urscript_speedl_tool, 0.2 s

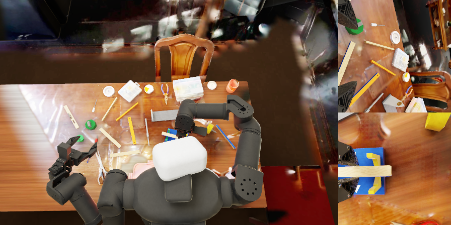R 68 1257 277, -2 100 -8, -26 -8 -96, 20. L -434 1088 234, 25 58 77, 94 3 -33, 92. Camera 1325, 0 94 33, 100 0 0

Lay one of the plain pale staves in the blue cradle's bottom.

speedl(in_tool([-0.004, -0.002, 0.047, -0.01, -0.01, 0.01]), a=5) # right
rq_move(255) # right
speedl(in_tool([0.000, 0.000, 0.000, 0.00, 0.00, 0.00]), a=5) # left
rq_move(0) # left
